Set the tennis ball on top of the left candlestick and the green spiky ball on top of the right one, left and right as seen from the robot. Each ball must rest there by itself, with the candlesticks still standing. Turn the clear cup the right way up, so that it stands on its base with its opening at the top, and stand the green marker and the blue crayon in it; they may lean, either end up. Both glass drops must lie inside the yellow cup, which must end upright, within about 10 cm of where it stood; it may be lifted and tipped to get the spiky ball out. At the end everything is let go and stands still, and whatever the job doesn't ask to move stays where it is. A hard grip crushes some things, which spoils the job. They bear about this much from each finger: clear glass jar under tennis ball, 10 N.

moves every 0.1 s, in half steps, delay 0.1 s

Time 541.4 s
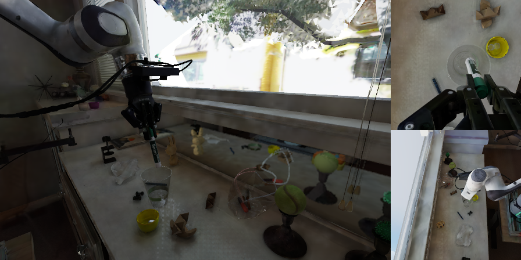C516 R467546381519597488446500416018e387447296

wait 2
R497520500
R496540499
R493576499
R491608498
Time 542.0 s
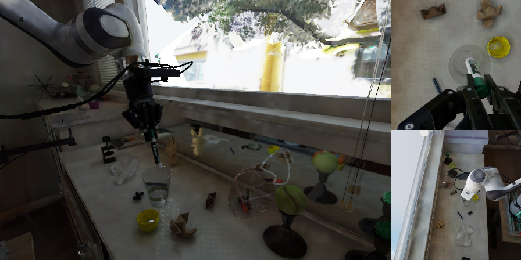C516 R467548382518598488446499416018e388447297

R491626495
R494632492
R499608489500504494490
R502584488498504493490
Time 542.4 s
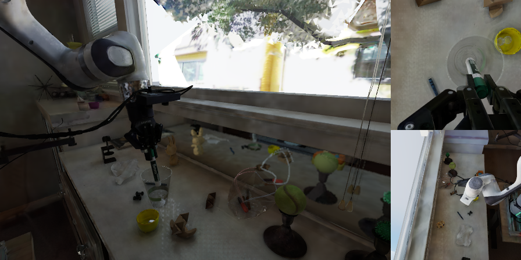C516 R465565383516598488447499415018e393448302

R505556488498504493490
R506538490501502493490
R506522490501502493490
R505512488501502493490
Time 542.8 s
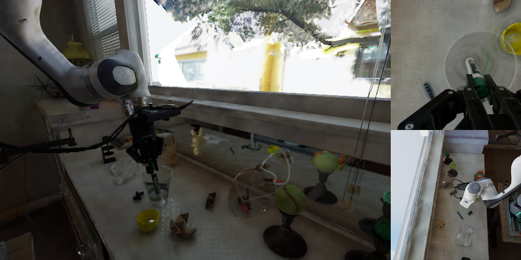C516 R465574383516598488446498416018e396448307

R503506487501502493490
R502502488501502493490
R503502487500502494514
R502504486500502494510
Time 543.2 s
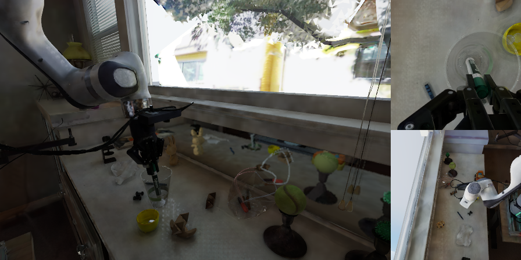C516 R465575383517598488446499416018e397448308

R500502487500500494510
R498500490
R497498495
R497494497
